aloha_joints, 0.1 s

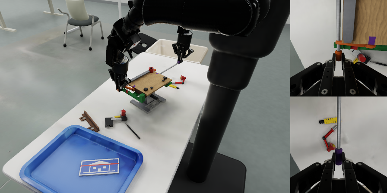R joints 80 -32 -32 95 -108 36 5, 300 -223 139, 7 0 -100, 98 -20 7, 16. L joints -87 2 46 -51 -58 11 34, 446 177 121, 15 -6 -99, -96 21 -16, 15. Camera -76 807 677, 41 -69 -60, -86 -52 1
[-1.523, 0.041, 0.802, -0.897, -1.019, 0.194, 0.590, 0.18, 1.401, -0.567, -0.566, 1.662, -1.878, 0.632, 0.084, 0.18]

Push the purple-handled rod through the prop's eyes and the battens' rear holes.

[-1.523, 0.041, 0.802, -0.897, -1.019, 0.194, 0.590, 0.34, 1.401, -0.567, -0.565, 1.662, -1.878, 0.632, 0.085, 0.00]
